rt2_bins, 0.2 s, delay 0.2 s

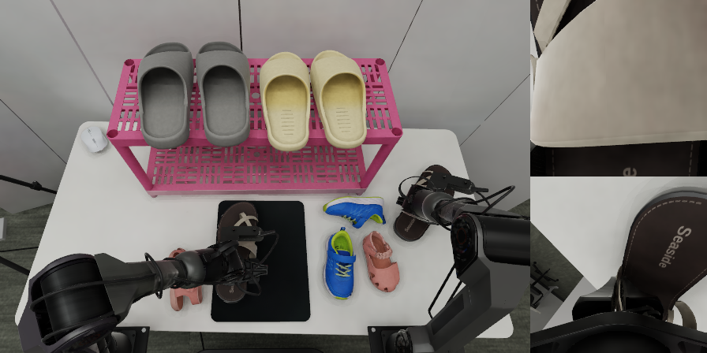R 318 -461 54, 19 -57 -80, 53 75 -41, 5. L 168 64 46, 12 1 -99, 1 -100 -1, 77. Camera 2 -3 866, 46 -1 -89, 0 -100 1

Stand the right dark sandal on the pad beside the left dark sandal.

0 129 135 149 130 122 127 255 128 127 125 124 123 132 161
